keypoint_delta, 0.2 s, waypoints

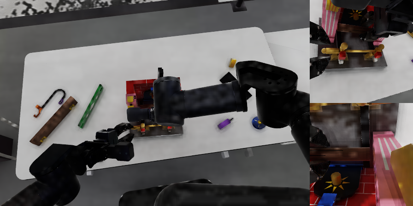R 28 870 320, -3 89 45, -7 -45 89, 19. L -97 823 199, 45 75 48, 9 50 -86, 24. Camera 925, 0 93 36, 100 0 0

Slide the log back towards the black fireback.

R500508506496482536499496500 L500500501500502494501498502
